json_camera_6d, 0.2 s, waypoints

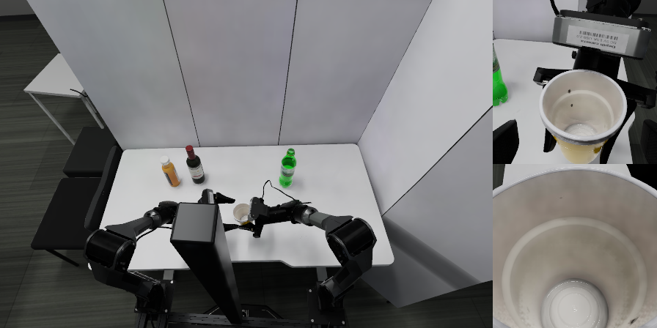R -14 207 1005, -81 24 54, 12 -83 55, 53. L -48 173 951, 94 8 33, 14 79 -59, 93. Camera 1096, -2 -57 -82
{"right": {"position": [-0.014, 0.207, 1.005], "rotation": [-0.580, -0.510, -0.636, 0.124, -0.826, 0.549], "gripper": 0.053}, "left": {"position": [-0.048, 0.173, 0.951], "rotation": [0.311, -0.603, -0.735, 0.142, 0.794, -0.591], "gripper": 0.093}}

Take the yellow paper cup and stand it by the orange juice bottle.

{"right": {"position": [-0.014, 0.207, 1.005], "rotation": [-0.580, -0.510, -0.635, 0.123, -0.826, 0.550], "gripper": 0.052}, "left": {"position": [-0.020, 0.167, 0.947], "rotation": [0.290, -0.595, -0.749, 0.132, 0.800, -0.585], "gripper": 0.092}}
